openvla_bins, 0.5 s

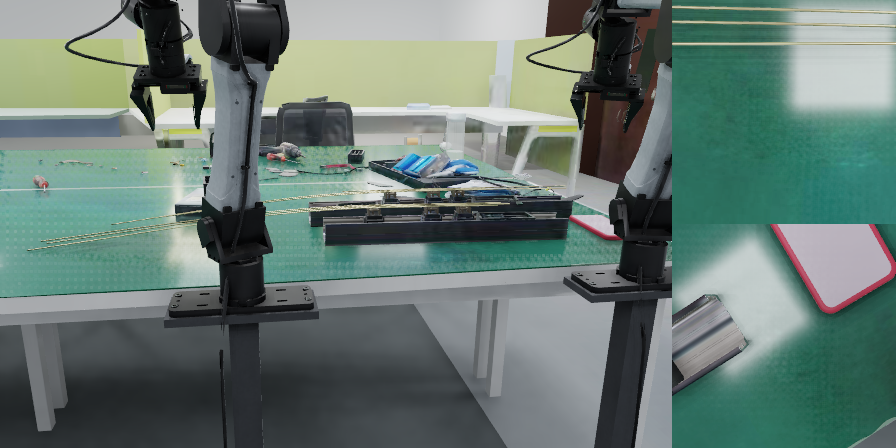R 512 -193 1081, 13 81 57, 89 15 -42, 74. L -276 -176 966, -4 82 57, 99 -4 13, 72. Camera 344, 0 -96 -27

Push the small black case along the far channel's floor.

128 128 128 128 129 129 194 128 128 128 128 128 128 186
